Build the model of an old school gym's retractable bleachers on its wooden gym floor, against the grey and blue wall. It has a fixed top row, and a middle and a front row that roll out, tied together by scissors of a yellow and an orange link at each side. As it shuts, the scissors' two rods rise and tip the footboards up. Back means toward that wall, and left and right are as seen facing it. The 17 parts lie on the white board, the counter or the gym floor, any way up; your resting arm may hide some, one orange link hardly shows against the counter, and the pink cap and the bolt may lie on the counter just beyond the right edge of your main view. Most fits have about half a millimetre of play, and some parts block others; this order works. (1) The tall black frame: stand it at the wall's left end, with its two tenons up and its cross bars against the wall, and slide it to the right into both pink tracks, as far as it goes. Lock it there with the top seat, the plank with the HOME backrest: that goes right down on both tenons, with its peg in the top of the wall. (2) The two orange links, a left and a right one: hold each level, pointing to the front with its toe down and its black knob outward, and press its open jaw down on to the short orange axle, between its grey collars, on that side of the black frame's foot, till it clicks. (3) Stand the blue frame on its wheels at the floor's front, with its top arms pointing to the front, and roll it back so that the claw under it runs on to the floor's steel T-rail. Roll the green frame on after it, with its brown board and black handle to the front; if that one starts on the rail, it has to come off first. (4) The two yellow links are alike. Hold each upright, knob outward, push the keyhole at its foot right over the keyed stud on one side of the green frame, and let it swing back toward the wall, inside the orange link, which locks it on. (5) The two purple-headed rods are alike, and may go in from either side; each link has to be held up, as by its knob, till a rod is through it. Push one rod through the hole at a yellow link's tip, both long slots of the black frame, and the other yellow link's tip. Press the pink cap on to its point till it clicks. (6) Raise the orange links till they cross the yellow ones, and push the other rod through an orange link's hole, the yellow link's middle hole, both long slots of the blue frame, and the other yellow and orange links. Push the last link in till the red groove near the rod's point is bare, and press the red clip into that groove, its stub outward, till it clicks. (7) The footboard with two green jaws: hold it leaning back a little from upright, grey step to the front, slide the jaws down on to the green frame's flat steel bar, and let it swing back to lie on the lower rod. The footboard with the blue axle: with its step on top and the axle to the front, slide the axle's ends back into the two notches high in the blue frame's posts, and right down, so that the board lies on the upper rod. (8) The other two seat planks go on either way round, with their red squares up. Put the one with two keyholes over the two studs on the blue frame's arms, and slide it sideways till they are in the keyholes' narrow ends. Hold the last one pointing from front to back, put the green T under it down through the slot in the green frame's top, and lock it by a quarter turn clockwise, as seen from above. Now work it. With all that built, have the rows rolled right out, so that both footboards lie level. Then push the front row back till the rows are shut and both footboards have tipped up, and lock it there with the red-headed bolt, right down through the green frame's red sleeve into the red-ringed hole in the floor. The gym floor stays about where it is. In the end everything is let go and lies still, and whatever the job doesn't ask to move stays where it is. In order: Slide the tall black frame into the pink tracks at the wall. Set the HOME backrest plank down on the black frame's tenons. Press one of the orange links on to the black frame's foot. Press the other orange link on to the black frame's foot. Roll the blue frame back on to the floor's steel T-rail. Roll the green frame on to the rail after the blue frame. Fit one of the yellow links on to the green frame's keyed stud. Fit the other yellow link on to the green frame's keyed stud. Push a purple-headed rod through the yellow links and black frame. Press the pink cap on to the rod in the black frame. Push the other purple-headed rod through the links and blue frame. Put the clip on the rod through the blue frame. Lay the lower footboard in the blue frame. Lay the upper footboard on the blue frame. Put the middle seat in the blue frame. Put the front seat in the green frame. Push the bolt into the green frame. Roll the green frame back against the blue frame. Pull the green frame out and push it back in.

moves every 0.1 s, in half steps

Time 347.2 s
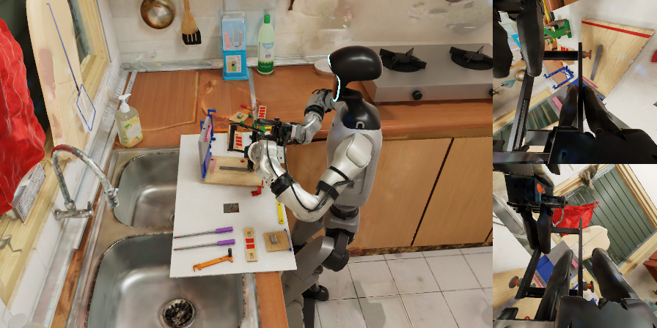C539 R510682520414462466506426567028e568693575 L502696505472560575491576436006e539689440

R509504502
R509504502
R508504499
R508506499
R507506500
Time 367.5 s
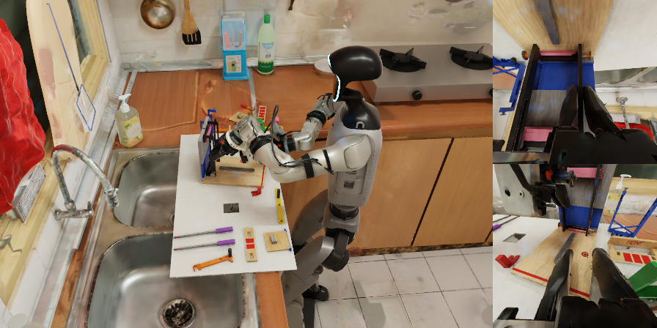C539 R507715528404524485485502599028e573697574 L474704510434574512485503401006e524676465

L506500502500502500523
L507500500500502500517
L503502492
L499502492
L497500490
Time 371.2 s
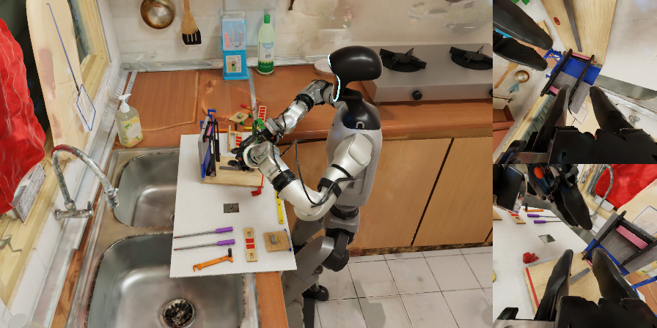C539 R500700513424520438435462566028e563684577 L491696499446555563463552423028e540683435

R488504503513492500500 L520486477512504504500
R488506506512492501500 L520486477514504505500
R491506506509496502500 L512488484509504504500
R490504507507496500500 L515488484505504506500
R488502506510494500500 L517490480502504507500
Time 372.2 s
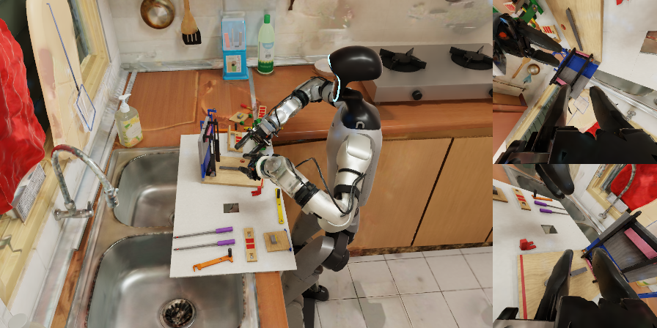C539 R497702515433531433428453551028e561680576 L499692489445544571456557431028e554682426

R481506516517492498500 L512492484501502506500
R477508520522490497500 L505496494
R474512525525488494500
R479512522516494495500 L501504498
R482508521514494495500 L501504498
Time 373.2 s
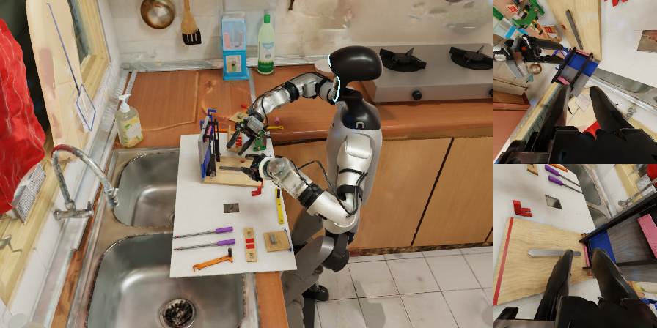C539 R490706523447556436417450525028e556675574 L500691487445543572454556431028e556682425

R481504533519496492500
R482504534517498490500
R484504535517498490500
R485502536518498489500
R487502535518498489500
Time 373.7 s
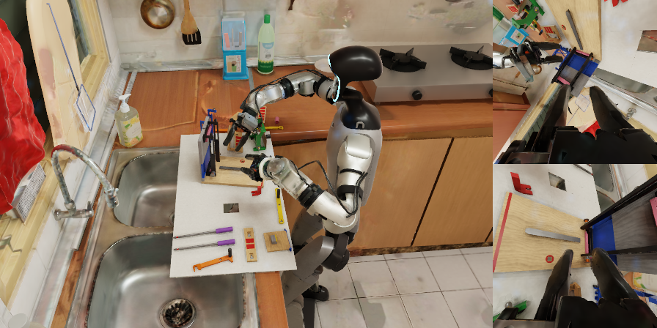C539 R488708529453567443413453516028e554672573 L500691487445543572455556431028e556682425

R487500535518500489500
R490502537518500489500
R491500536517500488500
R492500534516500489500
R492498531514502491500
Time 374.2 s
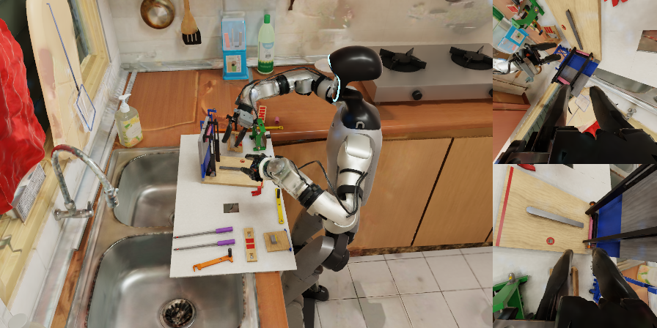C539 R487709536463580453408461507028e551670571 L500691487445543572455556431028e556682425

R492496527510502493500
R493496522510502493500
R494494521510502493500
R494494521510502493500
R494494521510502493500
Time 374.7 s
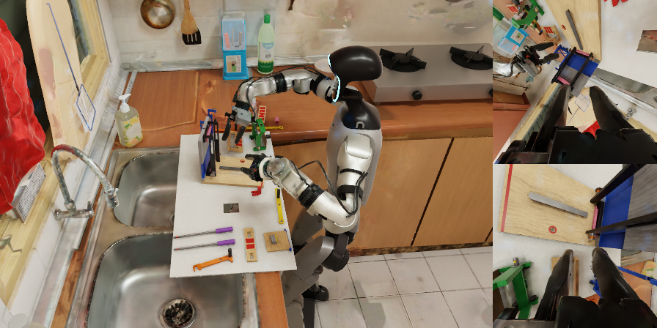C539 R487710540468585459406466504028e549668569 L500691487445543572455556431028e556682425

R494496521509502494500
R495494516508502496500
R495494516508502496500
R496492512507502498500
R496494512505502496500
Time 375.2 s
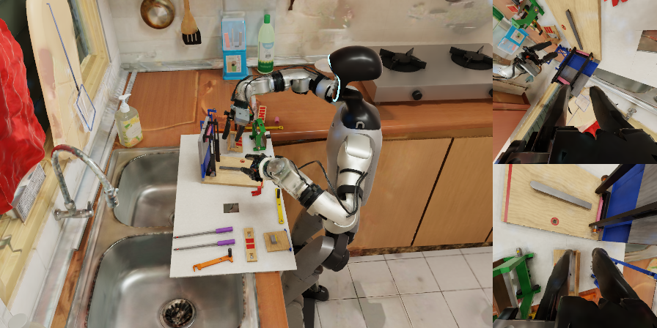C539 R487710543472590465404471501028e548667568 L500691487445543572455556431028e556682425

R496494512505502496500
R493492512507504498500
R494492511506502499500
R496492509504502498500
R496492509504502498500
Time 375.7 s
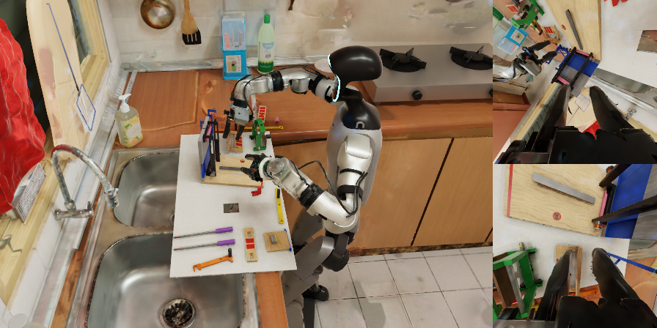C539 R488710545476592469403474500028e547666567 L500691487445543572455556431028e556682425

R494492508504502498500
R496492509506502499500
R496492509
R496492509506502499500
R496492509
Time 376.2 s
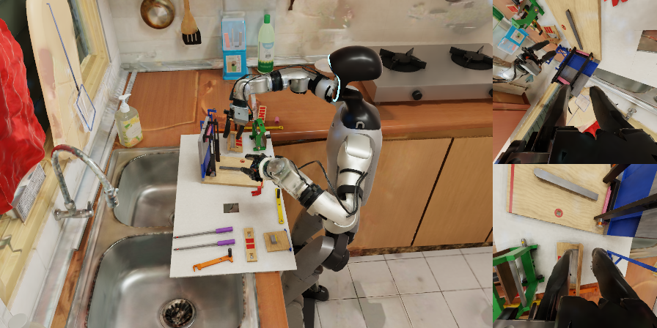C539 R488710546478594473403477499028e546666566 L500691487445543572455556431028e556682425

R494492511504504498500
R496492509504504498500
R494492508
R494492508504502501500
R495492506
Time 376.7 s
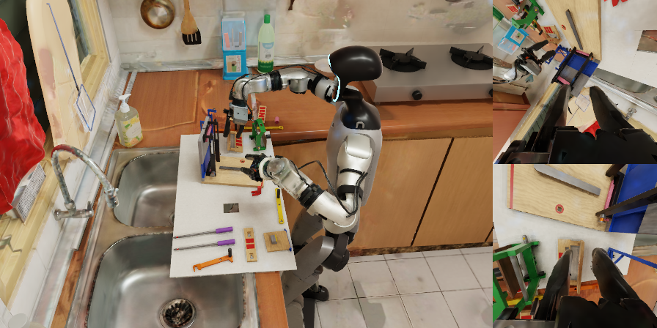C539 R488710548480595475402479499028e546665566 L500691487445543572455556431028e556682425

R495492504
R493492502
R493492502
R493492502
R496494502
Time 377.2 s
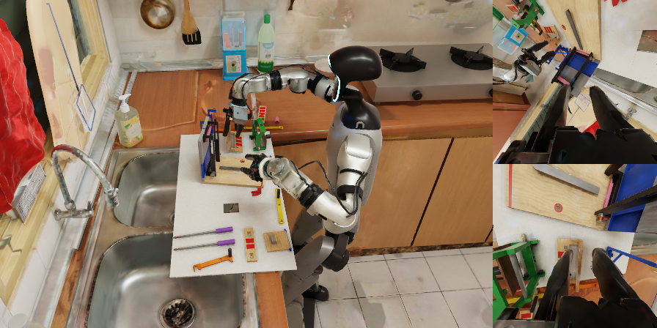C539 R488709548479595476402479499028e546665565 L500691487445543572455556431028e556682425

R497496500
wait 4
R498508499
R496514495
R495518494498502499500
R496520495
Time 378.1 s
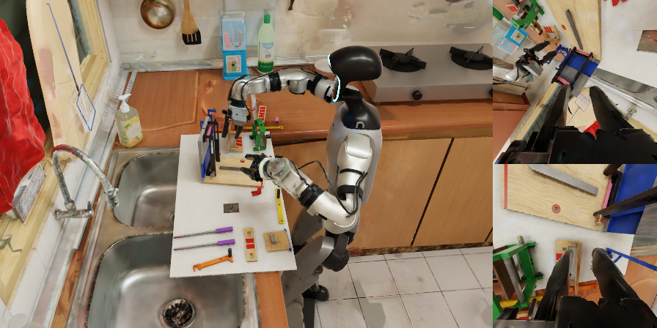C539 R487711547479595476402478499028e545666564 L500691487445543572455556431028e556682425

R497520498
R498518499
R498518499
R498516499
R498516499
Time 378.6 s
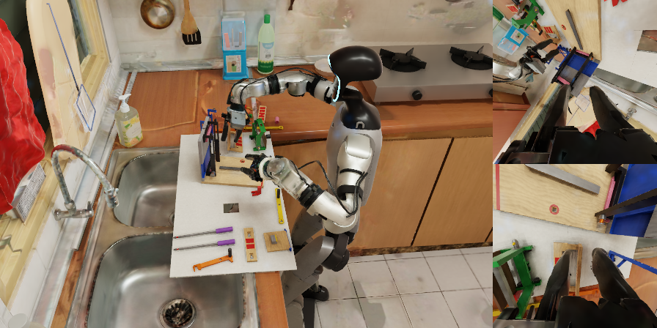C539 R486714546479595476402479500028e544667564 L500691487445543572455556431028e556682425

R498514499
R498512499
R500510500
R499510502
R499512502
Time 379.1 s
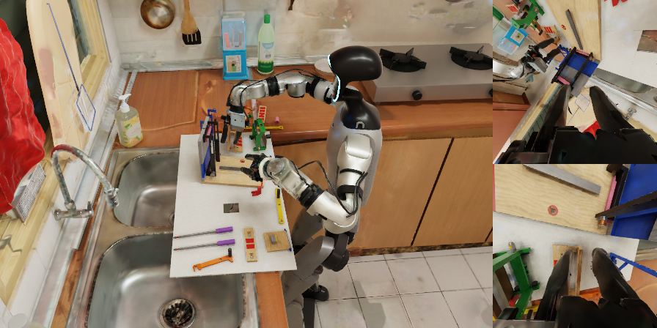C539 R486715546479595475402479500028e544668563 L500691487445543572455556431028e556682425

R499512502
R500510500
R500510500
R500510500
R500512500
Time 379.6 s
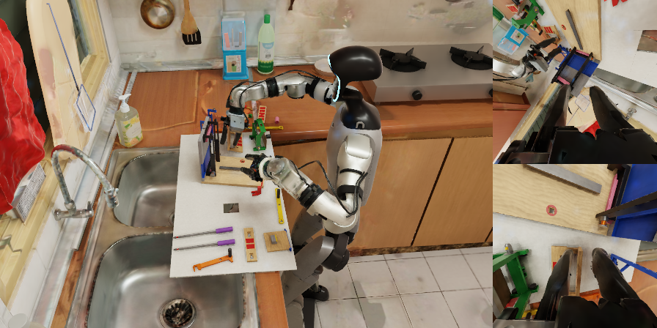C539 R486716545479595475402479500028e543669562 L500691487445543572455556431028e556682425

R500512500
R500512500
R500510503
R499510502
R499510502
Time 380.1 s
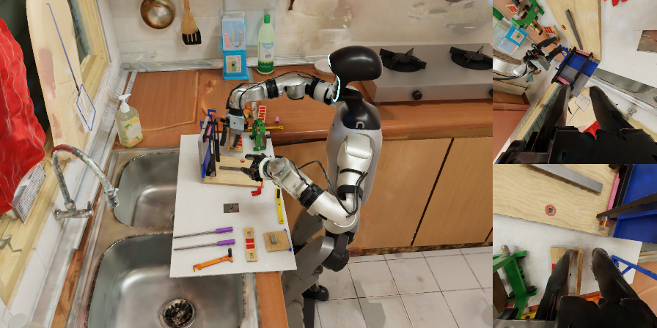C539 R485717545479595475402479500028e543669562 L500691487445543572455556431028e556682425

R500508503
R502506504
R503506502
R503506502
R502506504
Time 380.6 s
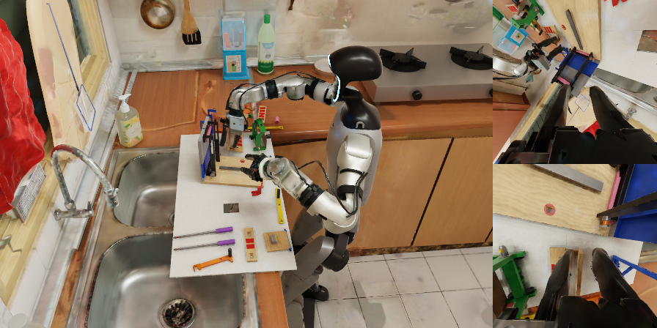C539 R485718545479595476402479500028e543670562 L500691487445543572455556431028e556682425

R500504503
hold
hold
R500500500500498500472
R500500500500498500472
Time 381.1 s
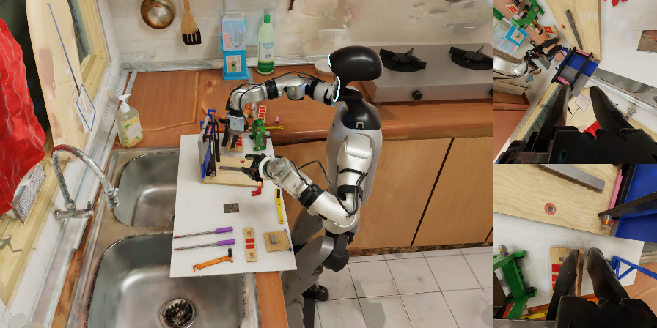C539 R485718545479595476402479500015e543670562 L500691487445543572455556431028e556682425

R500500500500500500485
R501502498500500500495
R501502498498500499495
R500500500500500500495
hold
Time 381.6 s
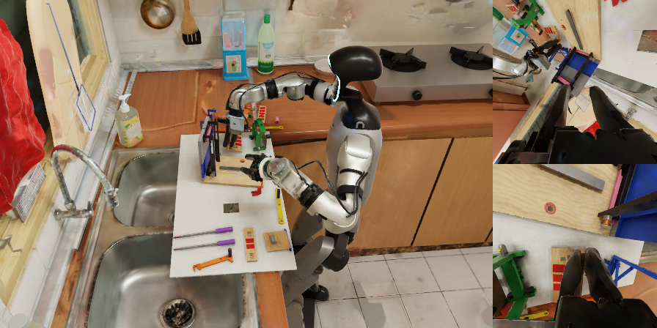C539 R485718545479595476402479500006e543670562 L500691487445543572455556431028e556682425

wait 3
R500488500 L495504506
R500476500 L492506511
R500466500 L486510515
R500460500 L485514514
R500458497 L485514514
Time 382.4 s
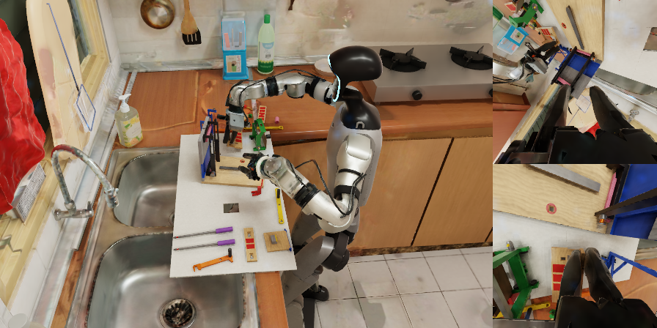C539 R486714546480595477402479500006e543668562 L498692490445542572454557431028e553683426

R499458492493500502495 L490512510
R496458485489500504495 L496506505
R496460482485500506495
R494458481485500506495
R494458481485500506495
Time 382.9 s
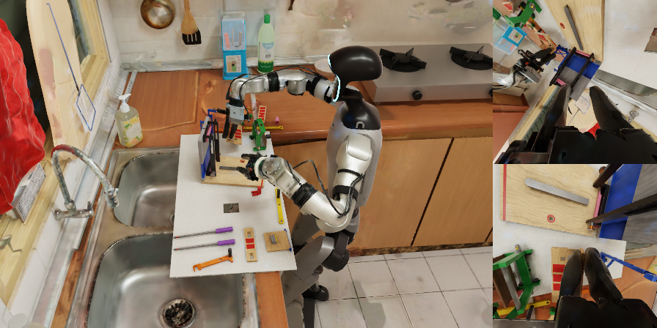C539 R485708544477593471403477502006e544665563 L497694491445543571455557431028e552684427

R496456479485500506495
R498462483488500506495
R498464479486498505495
R500464477485496506495
R500460473484496505495
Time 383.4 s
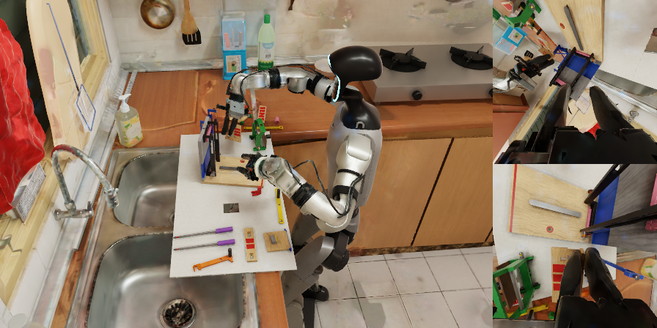C539 R485703541475590464403475504006e544664563 L497694491445543571455556431028e552684427

R502458471484494508495
R502460471484496508495
R500462473485496506495
R502462471484496505495
R502462471482494507495
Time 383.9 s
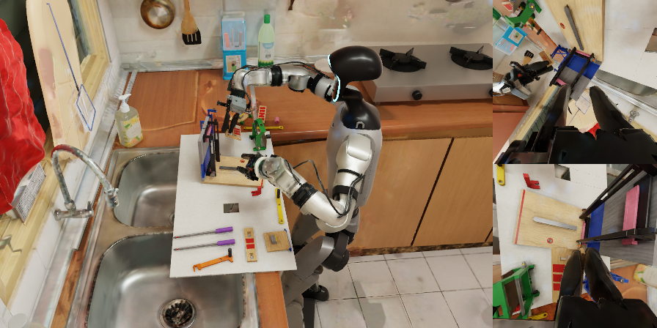C539 R485697536473585455404472505006e545663564 L497694491445543571455556431028e552684427

R504464468482494507495
R503462470482494507495
R504464468482496507495
R503468472485496506495
R504468471484496505495
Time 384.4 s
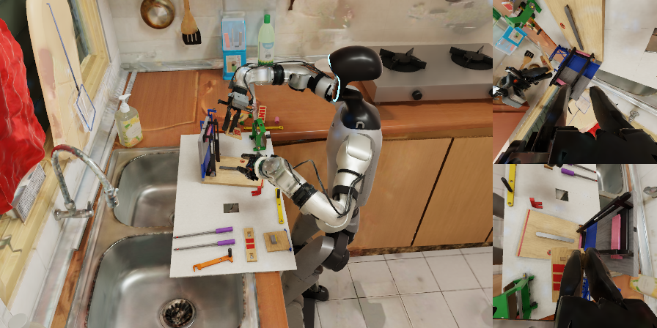C539 R486691530472578444405469506006e546662565 L497694491445543571455556431028e552684427

R504468471484496505495
R505466469482496504495
R505468469482496504495
R505468469480498503495
R505472474485498504495
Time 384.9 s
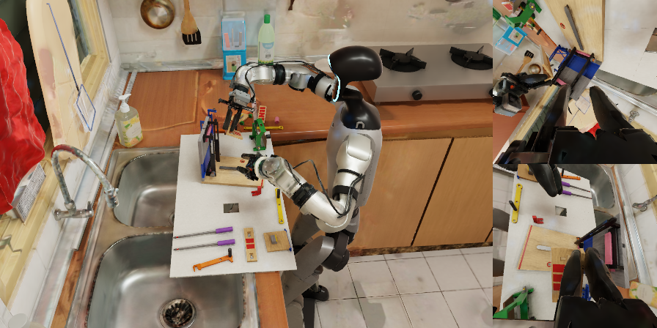C539 R487687524471571436405469508006e546662565 L497694491445543571455556431028e552684427

R505472474485498504495
R503472472482500504495
R503470470480500503495
R504468468479500502495
R502468467479500502495
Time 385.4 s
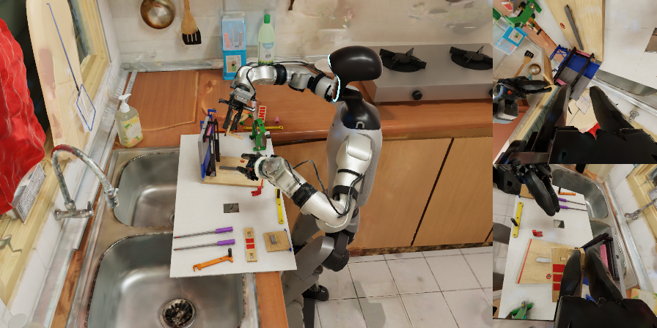C539 R487683519470563429406469512006e546663565 L497694491445543571455556431028e552684427

R503470462479500502495
R501472461479502502495
R500474463477502500495
R501474461477502500495
R500476470482502501495
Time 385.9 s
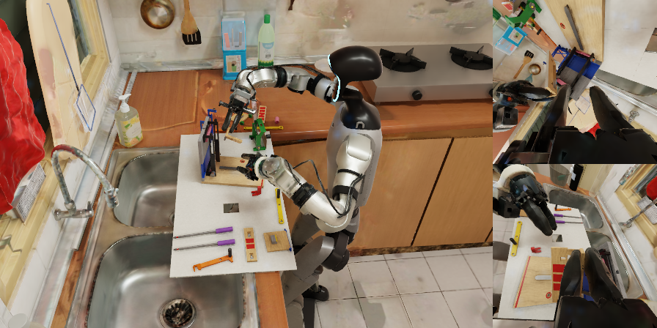C539 R486680513468554422406471519006e545664565 L497694491445543571455556431028e552684427

R498480469483504500495
R495486466483506500495
R493488465481506498495
R494488468483506500495
R494488471483506500495
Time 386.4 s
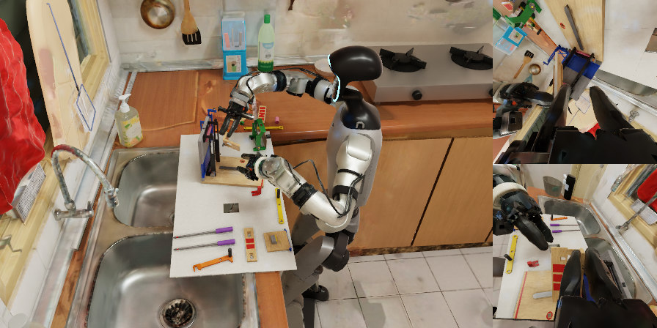C539 R485680507464546419407475527006e544666563 L497694491445543571455556431028e552684427

R497486480487502500495
R497490480490502500495
R496492482492502501495
R496496482492504501495
R496496485492502501495
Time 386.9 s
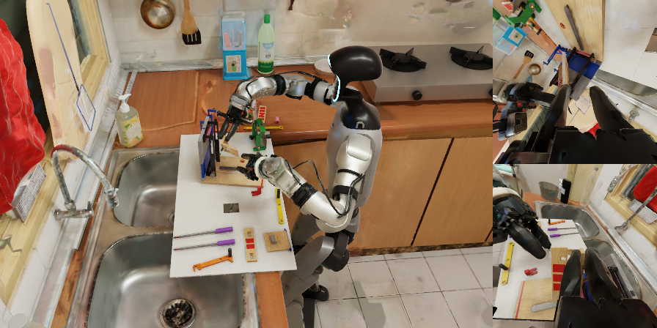C539 R484681503462542418408478532006e543668562 L497694491445543571455556431028e552684427

R498494483492502501495
R498492483492502501495
R497492488492502501495
R500492487492500501495
R500492487493500502495
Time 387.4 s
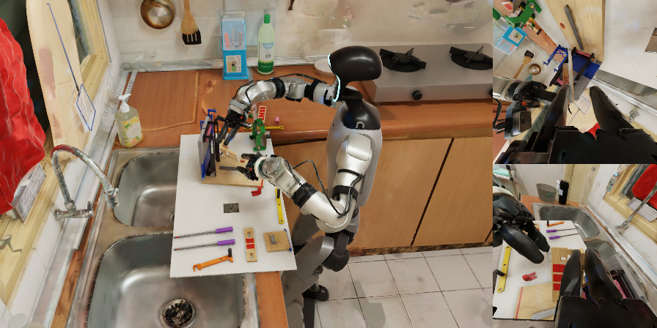C539 R483683501460540418408480535006e542670561 L497694491445543571455556431028e552684427

R500488487493500502495
R500488487493500502495
R500488487493500502495
R500490490493500502495
R500488490493500502495
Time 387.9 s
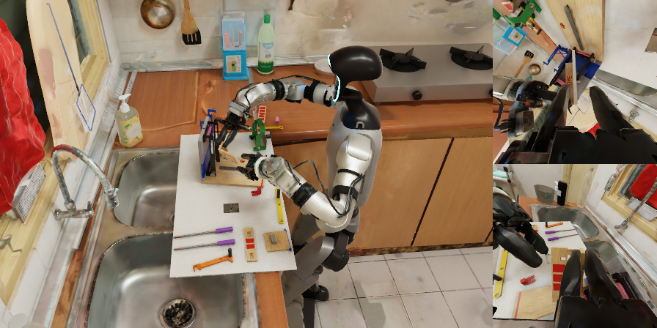C539 R482684500459539418409481537006e542671560 L497694491445543571455556431028e552684427

R500488490493498502495
R501486488493498502495
R500488490494500501495
R498488493
R498490493
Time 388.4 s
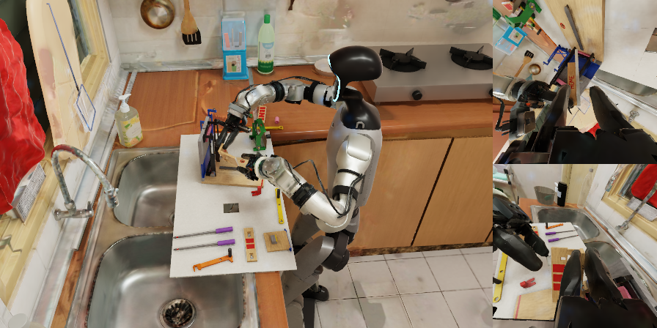C539 R482685498459538417409482537006e541672560 L497694491445543571455556431028e552684427

R499488492493500502495
R499488492493500502495
R499488492493500502495
R500486493495500504495
R499486494495500504495
